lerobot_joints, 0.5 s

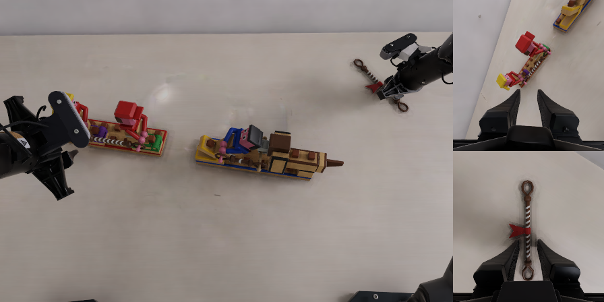R joints -25 138 -107 16 50 -55, 523 -411 17, 32 14 -94, 49 -87 4, 35. L joints -5 68 -41 -4 36 65, 288 276 187, 57 -6 -82, -76 -42 -49, 33. Camera -4 8 698, 47 -1 -88, -2 -100 0
{"right_j1.pos": -25.1, "right_j2.pos": 137.5, "right_j3.pos": -106.8, "right_j4.pos": 16.3, "right_j5.pos": 49.7, "right_j6.pos": -55.3, "right_grip.pos": 35, "left_j1.pos": -4.6, "left_j2.pos": 68.1, "left_j3.pos": -41.5, "left_j4.pos": -4.5, "left_j5.pos": 35.9, "left_j6.pos": 65.3, "left_grip.pos": 33}

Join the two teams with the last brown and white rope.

{"right_j1.pos": -24.3, "right_j2.pos": 135.7, "right_j3.pos": -103.1, "right_j4.pos": 14.3, "right_j5.pos": 46.3, "right_j6.pos": -53.9, "right_grip.pos": 35, "left_j1.pos": -4.6, "left_j2.pos": 68.1, "left_j3.pos": -41.5, "left_j4.pos": -4.5, "left_j5.pos": 35.9, "left_j6.pos": 65.3, "left_grip.pos": 34}
